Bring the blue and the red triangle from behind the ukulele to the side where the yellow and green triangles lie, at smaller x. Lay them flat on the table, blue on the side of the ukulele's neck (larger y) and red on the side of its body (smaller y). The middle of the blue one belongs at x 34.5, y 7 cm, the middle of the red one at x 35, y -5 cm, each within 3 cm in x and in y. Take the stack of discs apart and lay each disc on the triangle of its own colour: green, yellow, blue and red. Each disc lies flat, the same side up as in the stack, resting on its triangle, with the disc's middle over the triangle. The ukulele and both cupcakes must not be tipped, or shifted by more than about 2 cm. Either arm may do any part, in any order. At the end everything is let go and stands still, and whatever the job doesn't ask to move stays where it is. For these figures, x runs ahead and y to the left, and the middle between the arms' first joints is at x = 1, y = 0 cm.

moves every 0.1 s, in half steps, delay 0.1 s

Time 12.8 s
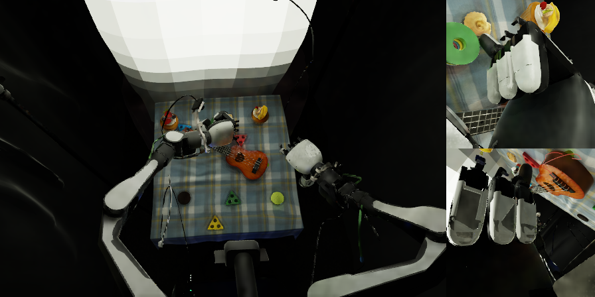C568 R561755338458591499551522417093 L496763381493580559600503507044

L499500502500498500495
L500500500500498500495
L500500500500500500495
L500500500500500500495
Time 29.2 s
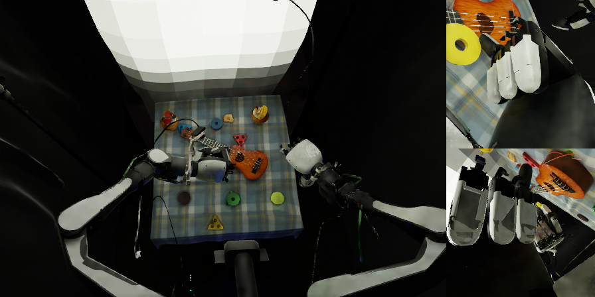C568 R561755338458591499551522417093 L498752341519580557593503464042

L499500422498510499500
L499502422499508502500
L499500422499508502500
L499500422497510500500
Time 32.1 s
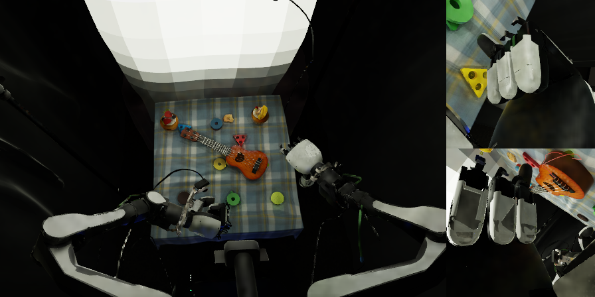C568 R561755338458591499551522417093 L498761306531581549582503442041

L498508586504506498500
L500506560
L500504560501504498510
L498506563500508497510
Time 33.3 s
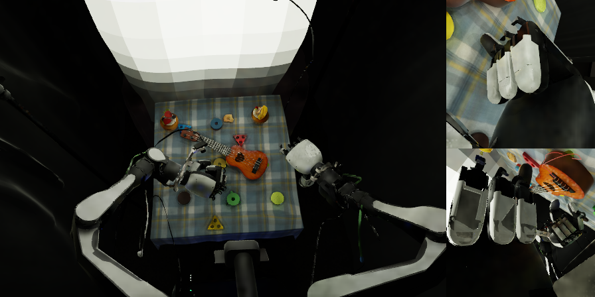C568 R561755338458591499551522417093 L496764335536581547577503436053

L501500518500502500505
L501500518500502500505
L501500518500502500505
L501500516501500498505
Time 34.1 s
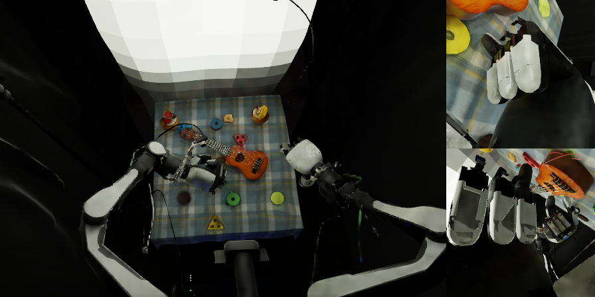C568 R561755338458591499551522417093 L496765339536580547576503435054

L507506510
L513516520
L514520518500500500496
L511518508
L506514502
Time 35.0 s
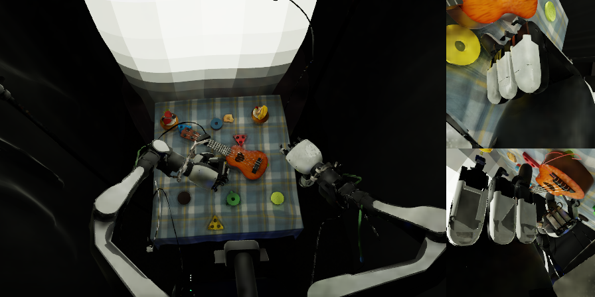C568 R561755338458591499551522417093 L498768343537580547576503435052

L502504497500500500495
L502504497499500502495
L501502498499500502495
L501502498500500500495
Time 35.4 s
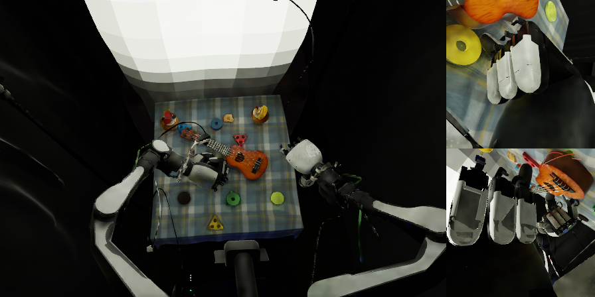C568 R561755338458591499551522417093 L498769343537580547576503435047

L502502497500502500495
L502502497500500500495
L501502498500500500495
L500502497499500502495
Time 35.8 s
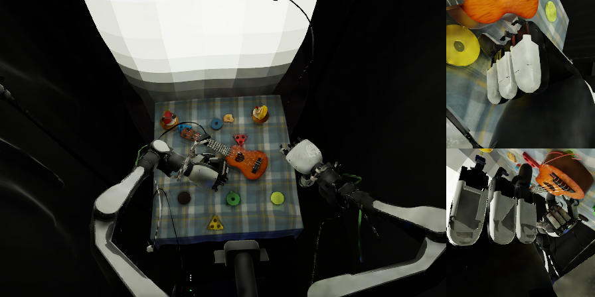C568 R561755338458591499551522417093 L498769343537580547576503435043

L498502499499500502495
L498500499500500500495
L498500499500500500495
L495490496500500500508
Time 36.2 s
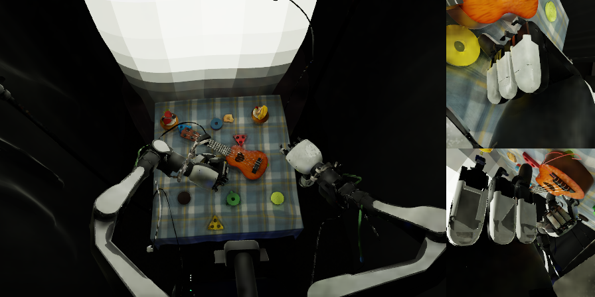C568 R561755338458591499551522417093 L498769343537580547576503435042

L493480492
L486462485
L479446484
L483458490
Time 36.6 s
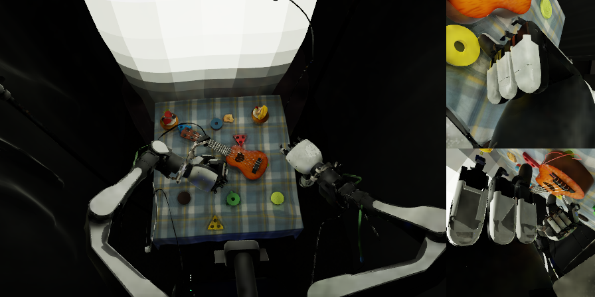C568 R561755338458591499551522417093 L497764339537581546576502435042

L488480499
L493496502
hold
hold
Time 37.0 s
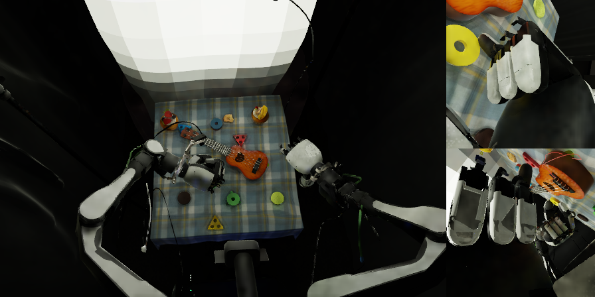C568 R561755338458591499551522417093 L495761339537580547576503435042

L504496471
L507494440
L508492419
L502494417
L502494421
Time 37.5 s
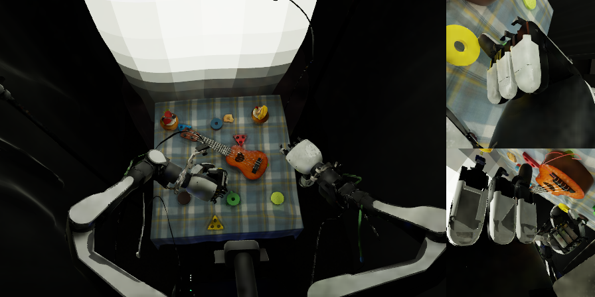C568 R561755338458591499551522417093 L498760327537580547576503435042

L503494420
L499496444
L500496443
L502496437
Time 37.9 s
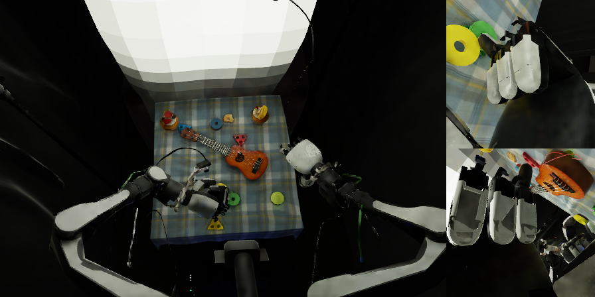C568 R561755338458591499551522417093 L499760316538580547576503435042

L502496427
L503496440
L499498454
L500498463
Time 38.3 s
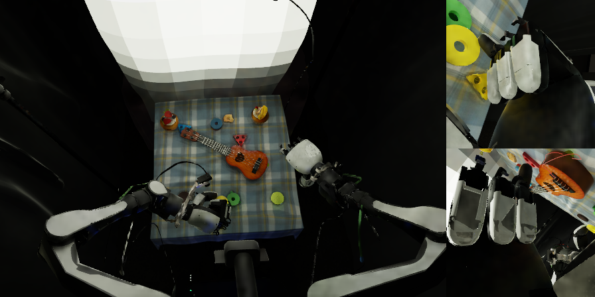C568 R561755338458591499551522417093 L500759305538580547576503435042

L501498466
L502498471
L500498477
L500500480
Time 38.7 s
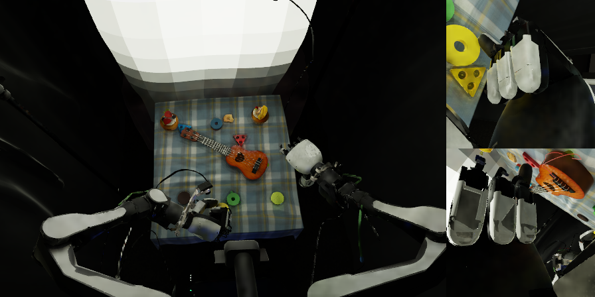C568 R561755338458591499551522417093 L501758299537580547576503435042

L499500482
L499500482
L500500483
L500500487
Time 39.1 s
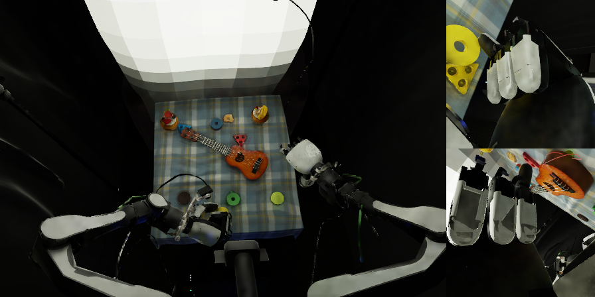C568 R561755338458591499551522417093 L501758296537580547576503435042

L498500493
hold
hold
hold
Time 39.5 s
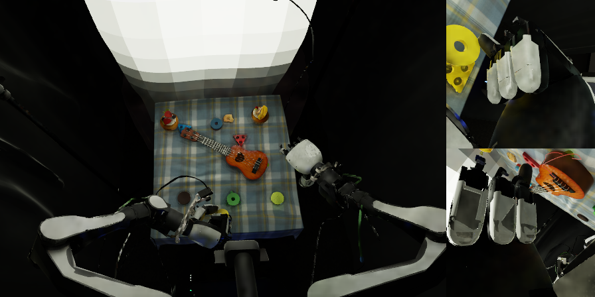C568 R561755338458591499551522417093 L501758295537580547576503435042

hold
L488508486
L478516476
L478518476
L482520481
L486518485
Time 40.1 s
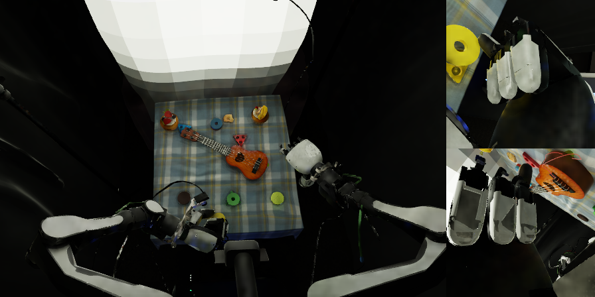C568 R561755338458591499551522417093 L498761292537580548576503435042

L486520485
L490516487
L493516492
L497516498
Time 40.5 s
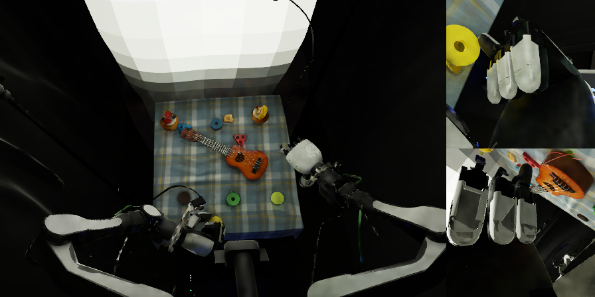C568 R561755338458591499551522417093 L496764289537580547576503435042

L500516500
L500514500
L500510500
L500506500499500502515
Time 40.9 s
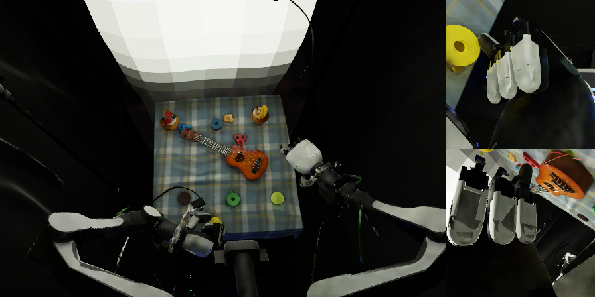C568 R561755338458591499551522417093 L495766289537580547576503435042

L502504501500500500515
L502502501500500500510
L502502501500500500507
L500500500500500500506
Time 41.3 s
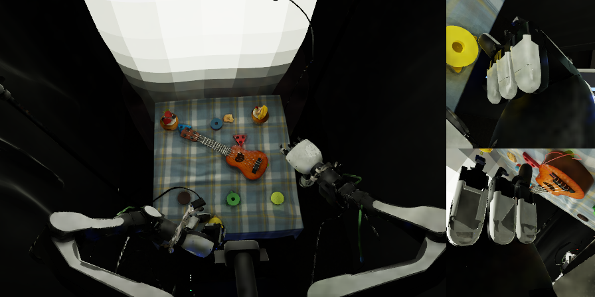C568 R561755338458591499551522417093 L496766289537580547576503435047

L500500500500500500505
L499500502500500500505
L500498503500500500507
L502494501500500500507
L500496500500500500506
L500498500500500500505
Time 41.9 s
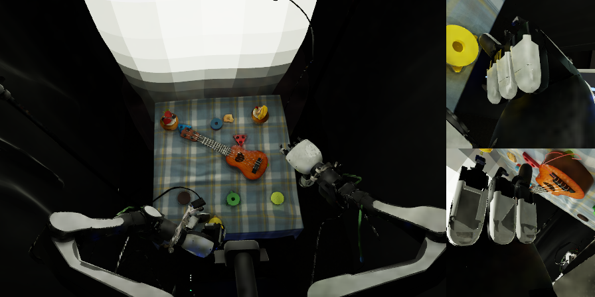C568 R561755338458591499551522417093 L495766289537581547576503435050

L502498501500502500505
L502498501500502500505
L500498503501500498505
hold
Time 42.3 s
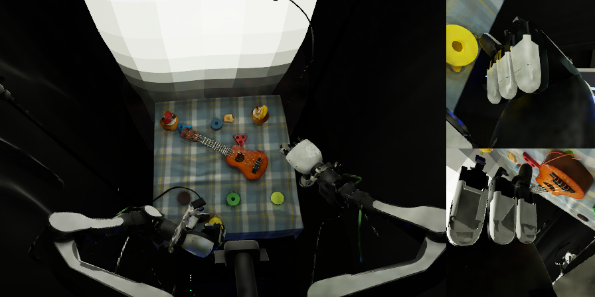C568 R561755338458591499551522417093 L496766289537581547576503435050

hold
hold
hold
L501488498500500500506
L500478500500500500506
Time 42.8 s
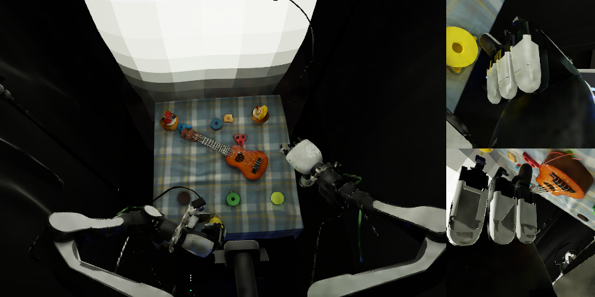C568 R561755338458591499551522417093 L496766289537580547576503435050

L500462500500500500506
L500450503501500498505
L492454531503494500506
L483464560502486501506
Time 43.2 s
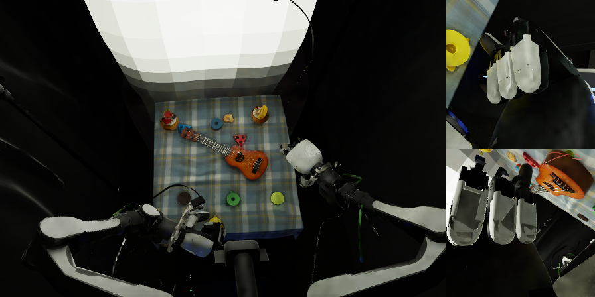C568 R561755338458591499551522417093 L496759289537581545576502435052

L478472573503482500505
L478480573503476500505
L478488566502472501505
L478496569502470501505
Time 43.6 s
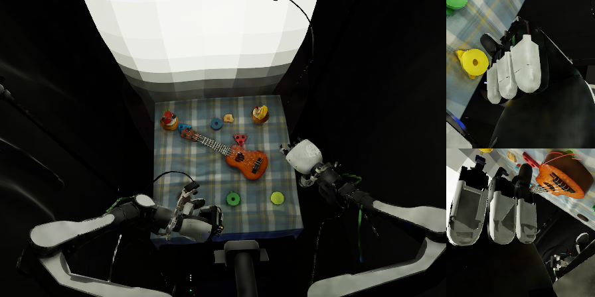C568 R561755338458591499551522417093 L492755301531581549584501446053

L475500574500470503505
L476500569500476503505
L480498570500476500505
L479498574500474500500
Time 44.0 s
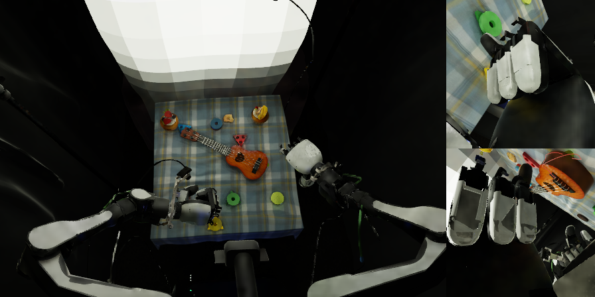C568 R561755338458591499551522417093 L487754315519582554593502465053

L479500574500474500500
L478500576502476501500
L480500577500474500500
L481498576500474500500
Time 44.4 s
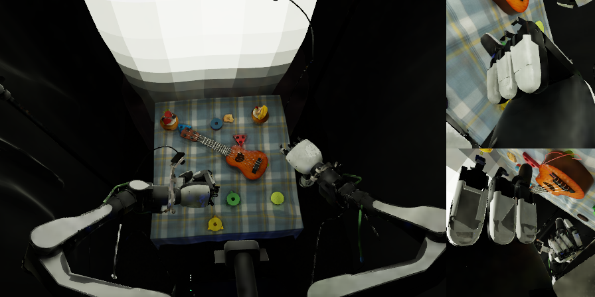C568 R561755338458591499551522417093 L482754329509583555598502482054

L481498576500474500500
L481498576502474501500
L481498576502476501500
L481500576500476500500
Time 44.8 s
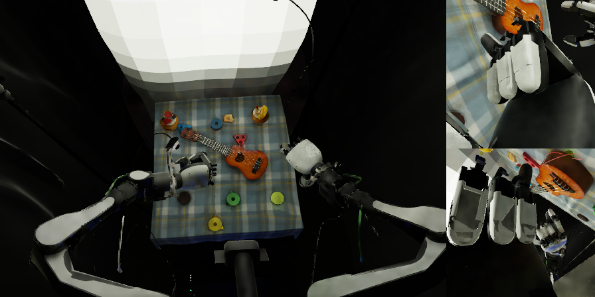C568 R561755338458591499551522417093 L478754343499583555600502499054

L481498578500474500500
L481498576500474500500
L484498575500472500505
L482498577500470500505
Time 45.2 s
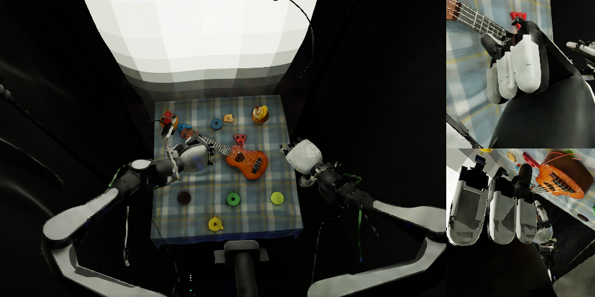C568 R561755338458591499551522417093 L473754356489584553598502517054

L488498563500476500500
L491504556500478500500
L493510550500478500500
L496510539500482500500
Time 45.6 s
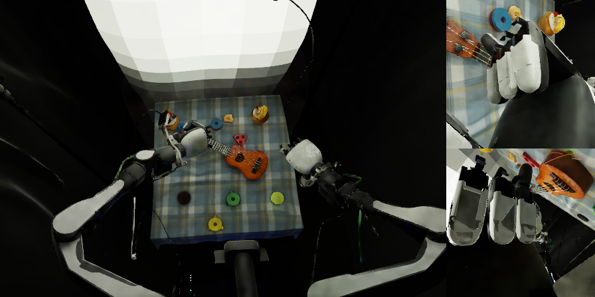C568 R561755338458591499551522417093 L470755368480584550594502534054

L500516527500490500500
L500518520500494500500
L499520514500494500500
L497520510
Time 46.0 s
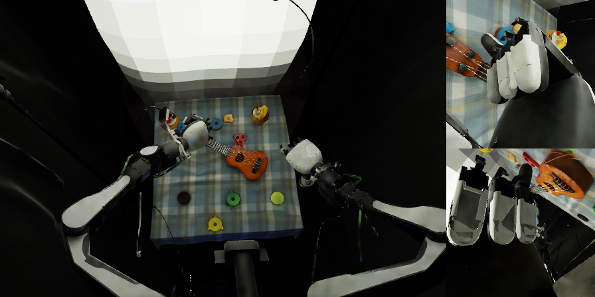C568 R561755338458591499551522417093 L470757372478584549592501539054

L498520509497496500500
L498516509
L500514510500496500500
L498516509
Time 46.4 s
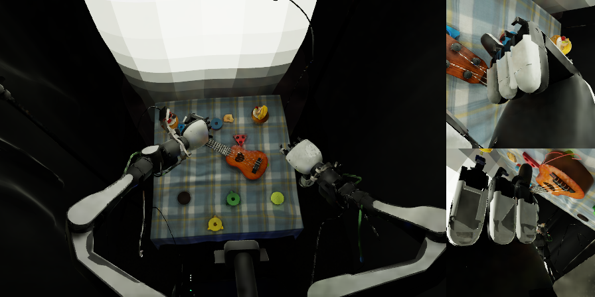C568 R561755338458591499551522417093 L469760374476584548591502542054

L501512506
L500508503
hold
hold
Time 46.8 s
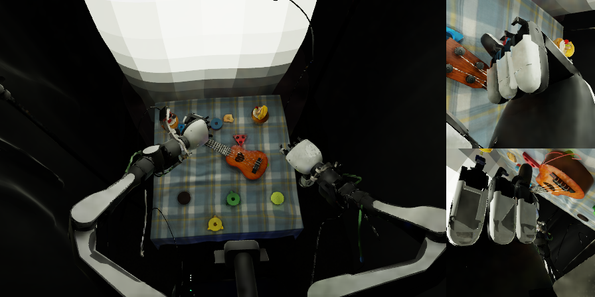C568 R561755338458591499551522417093 L468761375475584548590502543054

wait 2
L497510500497494500500
L494520501496490499500
L494524501497494500500
L497524500
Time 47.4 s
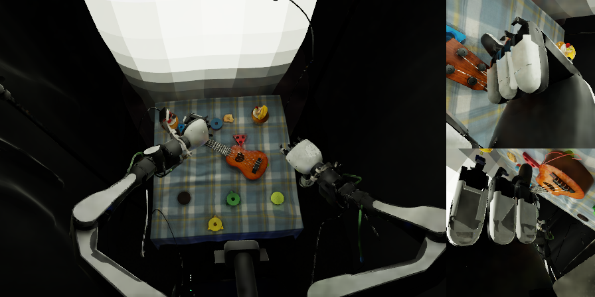C568 R561755338458591499551522417093 L468763375475585546589502546054

L496520502498500499496
L495516506
L495512506
L495512506
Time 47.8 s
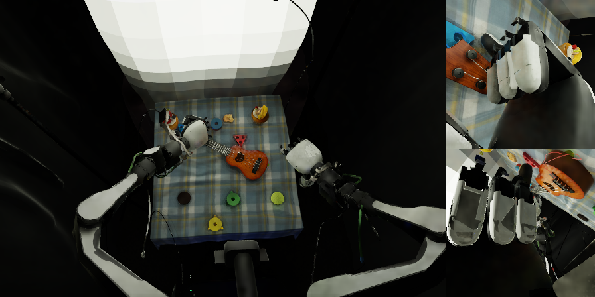C568 R561755338458591499551522417093 L467767376474585545589502546054

L499512504
L500512503
L500508500500500500495
L501506498499500502495
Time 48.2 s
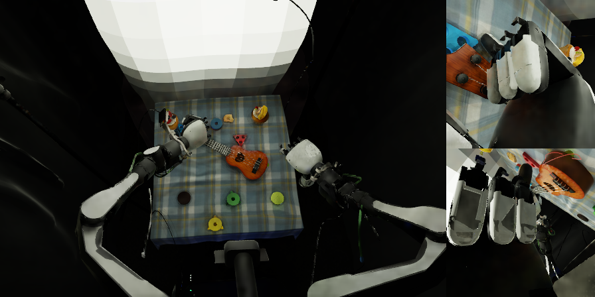C568 R561755338458591499551522417093 L467768377475585546589502546054

L501504498499500502495
L501504498499500502495
L501504498499500502495
L501504498500500500495
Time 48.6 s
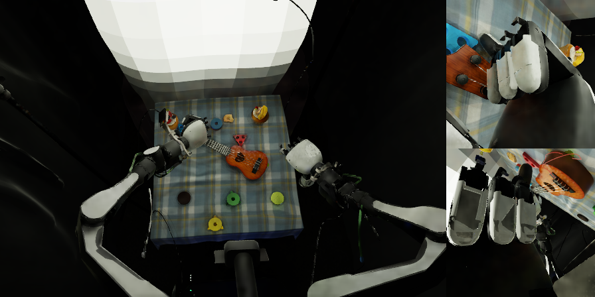C568 R561755338458591499551522417093 L467768377475585546589502545048

L501504498500500500495
L500504497499500502495
L500504497499500502495
L501502498499500502495
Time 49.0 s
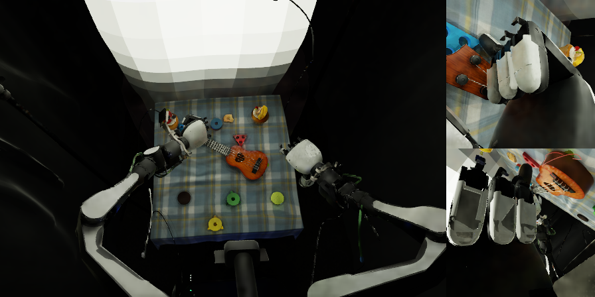C568 R561755338458591499551522417093 L467768377475585546589501546046

L500502497499500502495
L498496499499500502508
L497490500
L499490502
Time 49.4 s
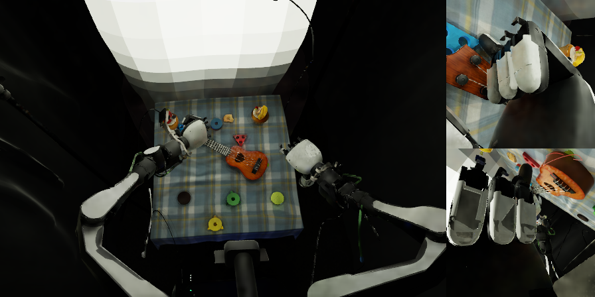C568 R561755338458591499551522417093 L467768376474586545589502546046

L502494501
hold
L500496500
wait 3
L502496501
hold
hold
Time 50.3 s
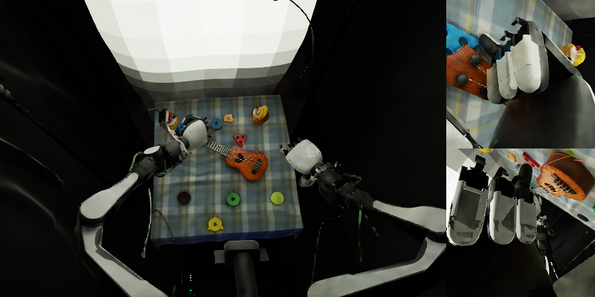C568 R561755338458591499551522417093 L467768376474586545589503546046

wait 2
L500498507
L500498513
L501498518
L502498521
L506500522
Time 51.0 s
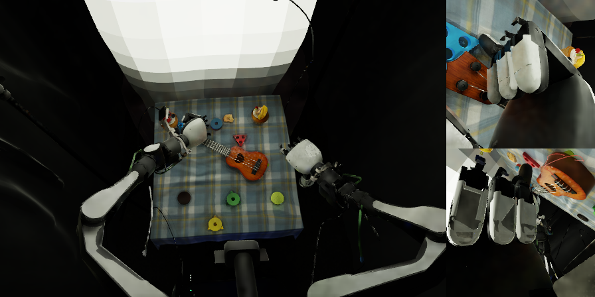C568 R561755338458591499551522417093 L466768379473585545589504546045

L506500522501504498500
L510500520501506498500
L512498521501506498500
L516494519500506500500
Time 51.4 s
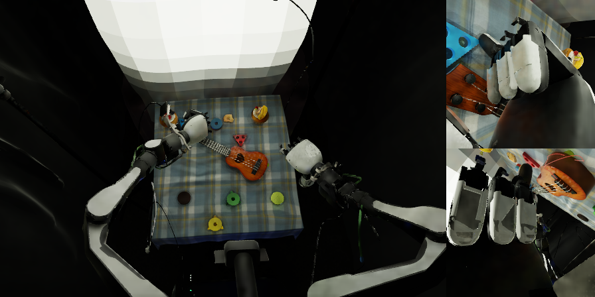C568 R561755338458591499551522417093 L468767382475585546590503543045

L520490517
L524480515501504498500
L524474511
L522464504
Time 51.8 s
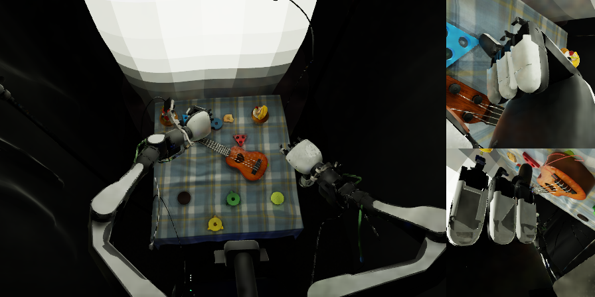C568 R561755338458591499551522417093 L472764385477585547592503540045

L520454500
L514466498
L502484501
L494498501
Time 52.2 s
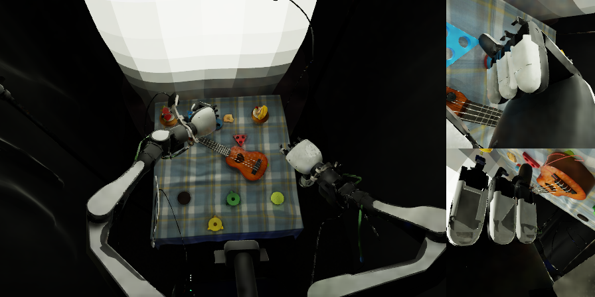C568 R561755338458591499551522417093 L475758385478585548592502539045

L496502499
hold
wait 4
L504488475500504500500
L510472450500510500500
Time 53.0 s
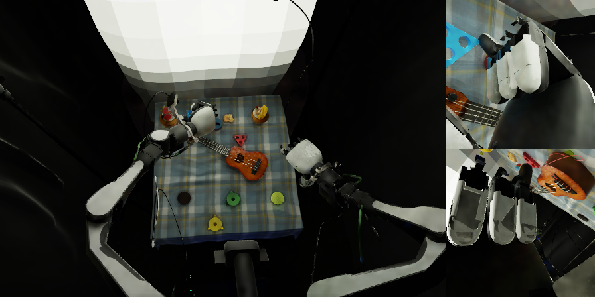C568 R561755338458591499551522417093 L475758384477585547592502540045

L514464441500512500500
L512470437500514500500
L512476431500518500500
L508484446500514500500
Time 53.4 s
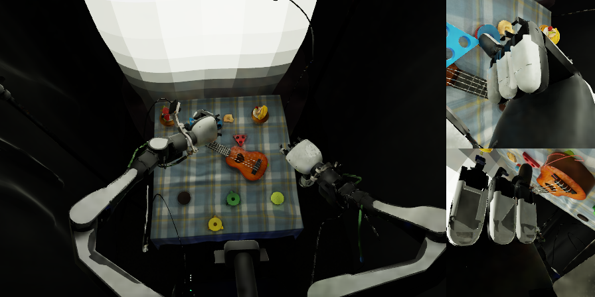C568 R561755338458591499551522417093 L479753371482585549595503530045

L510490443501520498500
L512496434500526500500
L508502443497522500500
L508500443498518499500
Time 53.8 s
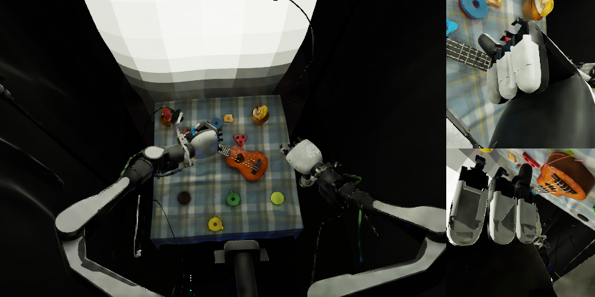C568 R561755338458591499551522417093 L482752360490585551599502515044

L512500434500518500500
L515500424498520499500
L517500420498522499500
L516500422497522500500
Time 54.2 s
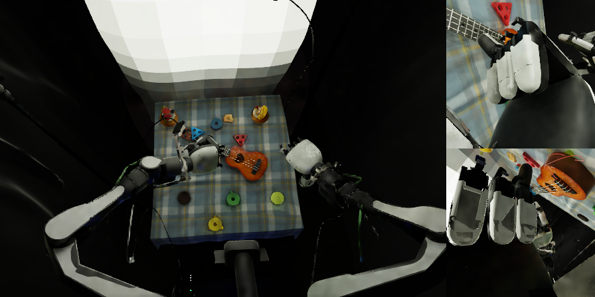C568 R561755338458591499551522417093 L485752348497585553600503502044

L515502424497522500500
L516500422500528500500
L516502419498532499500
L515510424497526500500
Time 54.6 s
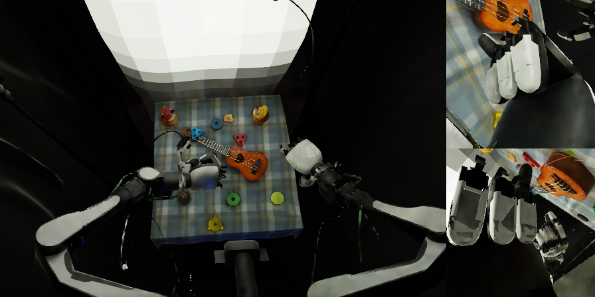C568 R561755338458591499551522417093 L488752333507585553599503483044

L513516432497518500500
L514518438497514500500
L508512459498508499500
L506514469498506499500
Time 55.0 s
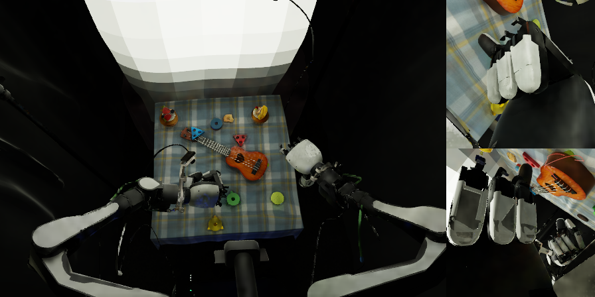C568 R561755338458591499551522417093 L491755323512585552596503474044

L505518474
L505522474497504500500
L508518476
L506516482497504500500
